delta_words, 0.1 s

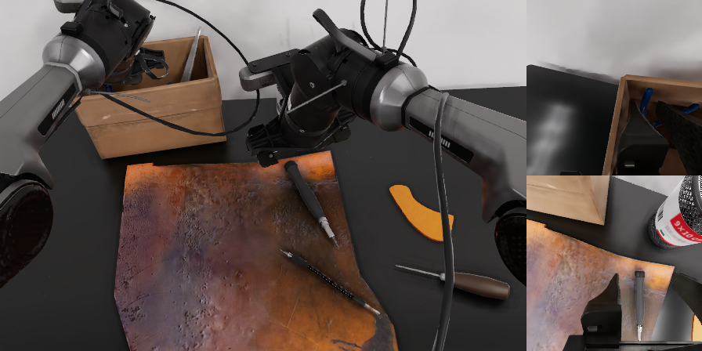R 31 514 445, -13 94 33, 92 -1 39, 76. L -237 467 549, -36 78 52, 92 20 33, 31. Camera 575, -1 79 61, 100 2 0

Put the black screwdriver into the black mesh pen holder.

R right 0 tipaway 0 close 1 L right 0 tipaway 0 open 1
